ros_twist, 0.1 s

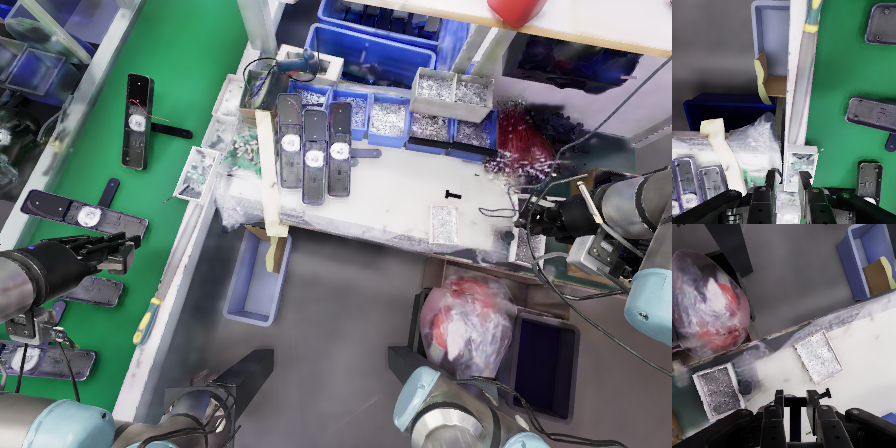R 403 -370 230, 12 5 -99, 53 84 11, 24. L 380 363 243, 46 -12 -88, 22 97 -1, 24. Camera 283 8 746, 24 -3 -97, -2 -100 2

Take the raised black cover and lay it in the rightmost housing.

right_twist: {linear: {x: 0.023, y: 0.228, z: 0.004}, angular: {x: -0.14, y: 0.16, z: 1.19}}
right_gripper: {position: 0.000}
left_twist: {linear: {x: 0.087, y: -0.215, z: 0.005}, angular: {x: -0.07, y: -0.09, z: -1.06}}
left_gripper: {position: 0.024}
